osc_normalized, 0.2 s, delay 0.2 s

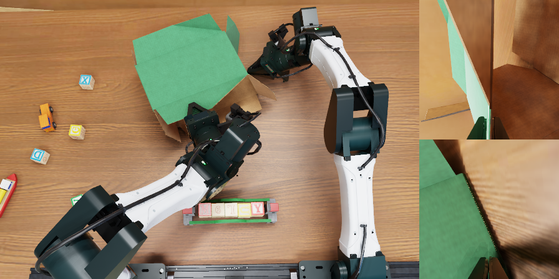R 535 -75 23, 9 76 -64, -22 -62 -76, 0. L 365 79 156, 88 34 -33, -31 -12 -94, 3. Camera 37 37 882, 33 1 -94, -2 -100 -1

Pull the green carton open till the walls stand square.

[0.000, 0.000, 0.000, 0.000, 0.000, 0.000, 1.00, 0.012, -0.023, 0.000, 0.000, 0.000, 0.000, 0.99]
